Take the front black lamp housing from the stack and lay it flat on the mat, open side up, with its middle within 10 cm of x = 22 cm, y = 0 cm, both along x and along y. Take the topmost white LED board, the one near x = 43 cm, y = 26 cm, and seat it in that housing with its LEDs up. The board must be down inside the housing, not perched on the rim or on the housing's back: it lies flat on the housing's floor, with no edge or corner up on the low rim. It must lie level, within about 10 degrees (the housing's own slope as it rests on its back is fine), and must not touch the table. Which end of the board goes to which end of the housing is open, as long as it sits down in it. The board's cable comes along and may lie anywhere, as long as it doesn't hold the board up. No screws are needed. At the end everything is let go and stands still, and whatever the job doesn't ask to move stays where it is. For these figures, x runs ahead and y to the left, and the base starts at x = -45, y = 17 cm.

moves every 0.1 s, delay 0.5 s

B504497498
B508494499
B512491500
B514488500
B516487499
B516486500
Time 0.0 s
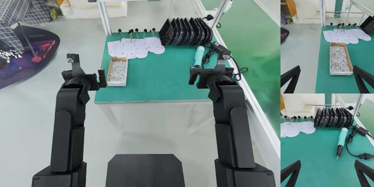C560 R564599339500538592600498501099e576609223 L449599336500537593600498501099e441609220

B516486500
B516486500
B516486500
B516487500
B516487500
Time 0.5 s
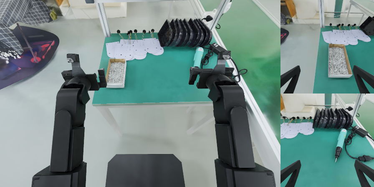C559 R561600344500538592600498500099e571610227 L446600341501537593600498500099e436610225

B516487500
B516487500
B516486500
B516486500
B516486500
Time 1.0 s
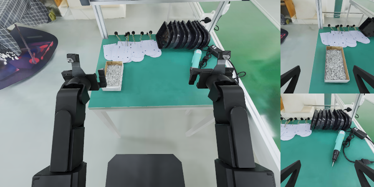C560 R565597338500538592600498501099e576607222 L450597335500537593600498501099e441607219

B516486500
B516487500
B516487500
B515487500
B515487500
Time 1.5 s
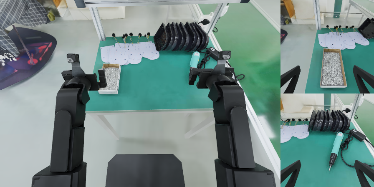C560 R566597334500538592600498501099e576607218 L451597332500537593600498500099e441607216

B515486500
B516486500
B516486500
B516486500
B516487500
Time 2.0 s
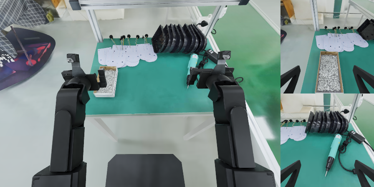C560 R563600336502538592600498498099e571609219 L448599336502537593600498498099e436610220

B516487500
B516487500
B516487500
B516486500
B516486500
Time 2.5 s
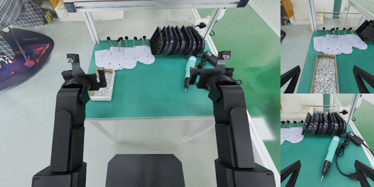C560 R563602339500538592600498501099e574612223 L448602337500537593600498500099e439612221

B516486500
B516486500
B516487500
B516487500
B516487500
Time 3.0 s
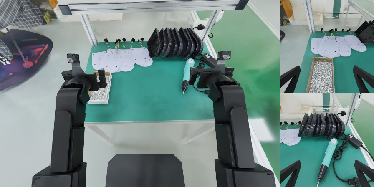C560 R562598339500538592600498501099e573608222 L447598336500537593600498501099e438608220

B516487500
B516487500
B516486500
B516486500
B515486500
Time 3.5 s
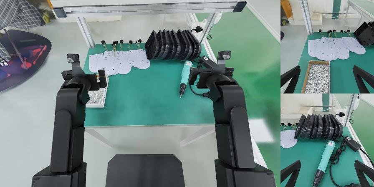C560 R566597340500538592600498501099e577606223 L451597336500537593600498501099e442607220

B516486500
B516487500
B516487500
B516487500
B516487500
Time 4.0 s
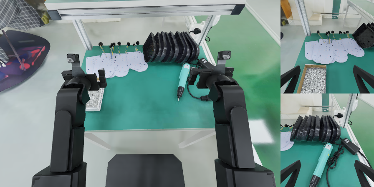C560 R567597333500538592600498501099e578607217 L452597330500537593600498501099e443607214

B516486500
B516486500
B516486500
B516486500
B516487500
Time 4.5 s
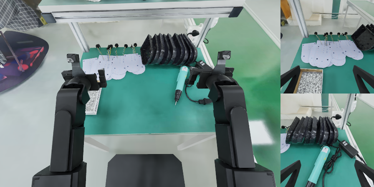C560 R563598337499538592600498501099e575608220 L448598333500537593600498501099e439608217

B515487500
B515487500
B515487500
B516487500
B516486500
